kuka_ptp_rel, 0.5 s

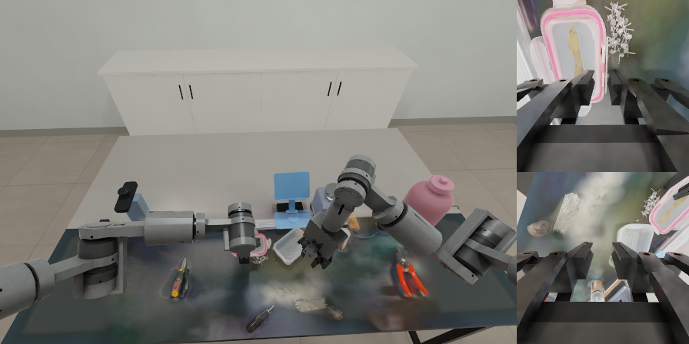R joints 136 -82 -121 -93 37 113 -70, 445 -158 126, 8 7 -99, 76 64 11, 28. L joints 38 101 -17 -58 -37 80 4, 512 49 20, 17 1 -99, -98 -5 -17, 20. Torso joints 82. Base. Camera 107 1 849, 70 0 -71, 0 -100 0

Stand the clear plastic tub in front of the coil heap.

R: GRIP(30.1)
L: PTP_REL {A1 -0.07, A2 -0.44, A3 -0.06, A4 -2.23, A5 -0.04, A6 1.75, A7 -0.89}
L: GRIP(22.6)
